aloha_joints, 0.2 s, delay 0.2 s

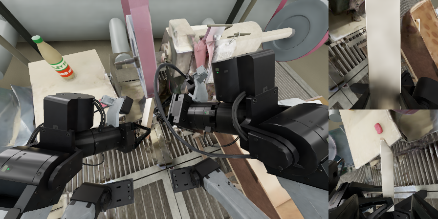R joints 15 47 62 -65 -27 40, 180 -56 272, 45 58 -68, -9 -72 -68, 54. L joints -19 46 43 -48 41 -17, 164 8 206, 23 -77 -59, -39 -63 67, 27. Camera 54 -2 564, 42 -16 -89, -18 -98 9
[-0.329, 0.807, 0.747, -0.841, 0.713, -0.295, 0.27, 0.255, 0.814, 1.083, -1.131, -0.465, 0.706, 0.55]

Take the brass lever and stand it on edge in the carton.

[-0.333, 0.793, 0.757, -0.833, 0.749, -0.279, 0.00, 0.255, 0.814, 1.083, -1.131, -0.465, 0.707, 0.55]
